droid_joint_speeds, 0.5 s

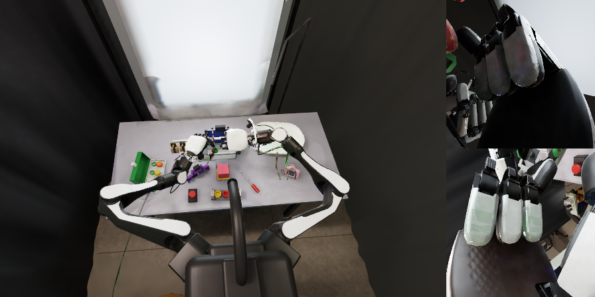R joints 17 -54 57 -123 53 16, 410 -34 300, 13 23 -96, 1 -97 -23, 27, tips 33 94 72, 37 45 78, 25 72 2, 41 69 -11, 56 66 -23. L joints 31 -49 38 142 44 -106, 425 56 222, 6 -91 -41, 90 -12 41, 27, tips 29 -99 73, 31 -50 80, 11 -76 7, 25 -76 -5, 40 -76 -18. Camera -139 41 1219, 50 -3 -87, -5 -100 1

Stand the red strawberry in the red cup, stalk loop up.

[0.00, 0.00, 0.00, 0.00, 0.00, 0.00, 0.75, 0.000, 0.000, 0.000, 0.000, 0.000, 0.000, 0.000, 0.000, 0.000, 0.000, 0.000, 0.000, 0.000, 0.000, 0.000, -0.10, -0.32, 0.14, -0.03, 0.10, -0.10, 1.00, 0.000, 0.000, 0.000, 0.000, 0.000, 0.000, 0.000, 0.000, 0.000, 0.000, 0.000, 0.000, 0.000, 0.000, 0.000]
